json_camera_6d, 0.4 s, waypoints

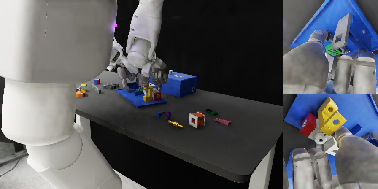R 52 -11 1073, -6 96 28, -89 7 -45, 28, tips -42 -81 195, -40 -118 196, -19 -80 97, 0 -82 92, 20 -87 81. L -40 -30 1170, 7 99 14, 91 -13 40, 58, tips -49 68 199, -49 138 200, -17 78 100, 1 80 93, 21 82 84. Camera 347, 0 -95 -30
{"right": {"position": [0.052, -0.011, 1.073], "rotation": [0.450, 0.273, -0.850, -0.891, 0.072, -0.448], "gripper": 0.028, "thumb": [-0.042, -0.081, 0.195], "index": [-0.040, -0.118, 0.196], "middle": [-0.019, -0.080, 0.097], "ring": [0.000, -0.082, 0.092], "little": [0.020, -0.087, 0.081]}, "left": {"position": [-0.040, -0.030, 1.170], "rotation": [-0.417, -0.098, 0.903, 0.906, -0.126, 0.405], "gripper": 0.058, "thumb": [-0.049, 0.068, 0.199], "index": [-0.049, 0.138, 0.200], "middle": [-0.017, 0.078, 0.100], "ring": [0.001, 0.080, 0.093], "little": [0.021, 0.082, 0.084]}}

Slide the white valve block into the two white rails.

{"right": {"position": [0.049, -0.011, 1.072], "rotation": [0.459, 0.268, -0.847, -0.886, 0.068, -0.459], "gripper": 0.000, "thumb": [-0.042, -0.081, 0.195], "index": [-0.040, -0.118, 0.196], "middle": [-0.019, -0.080, 0.096], "ring": [0.000, -0.082, 0.092], "little": [0.020, -0.088, 0.081]}, "left": {"position": [-0.040, -0.030, 1.170], "rotation": [-0.422, -0.097, 0.901, 0.903, -0.127, 0.409], "gripper": 0.015, "thumb": [-0.049, 0.068, 0.199], "index": [-0.049, 0.138, 0.200], "middle": [-0.017, 0.078, 0.100], "ring": [0.001, 0.080, 0.093], "little": [0.021, 0.082, 0.084]}}
